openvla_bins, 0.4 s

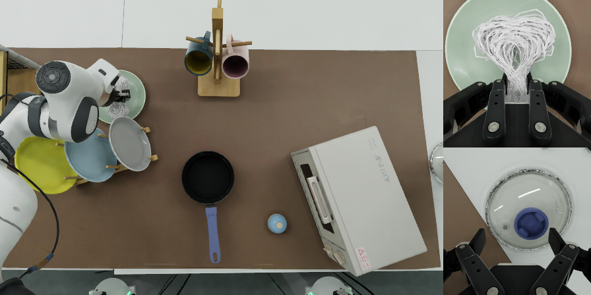R 817 38 791, 1 11 99, 91 41 -5, 87. L -358 -166 837, -3 -6 100, 99 -12 3, 27. Camera 864, 1 -12 -99

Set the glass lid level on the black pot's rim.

134 131 126 128 128 128 254 155 114 81 128 128 121 78
